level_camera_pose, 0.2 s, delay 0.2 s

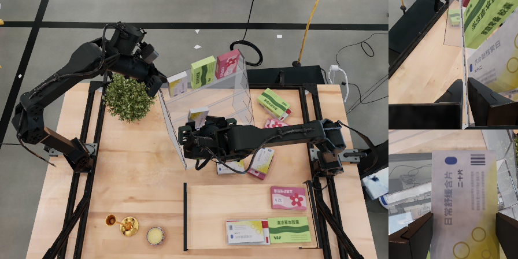R 6 786 373, -38 53 76, -92 -26 -29, 53. L -100 735 489, 71 69 13, 42 -27 -87, 3. Camera 1058, -1 92 40, 100 1 0
R501697343462553576408474471053 L475684372571569513542473413003

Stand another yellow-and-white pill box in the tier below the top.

R496686346461539584409499458046 L475684372571569513542473413000
